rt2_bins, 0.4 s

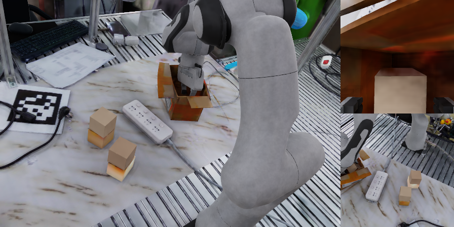R 468 -231 83, -46 21 -86, 78 -36 -50, 77. Camera -90 470 815, 47 -54 -69, -56 -79 24

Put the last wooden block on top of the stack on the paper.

0 127 129 121 128 128 128 0
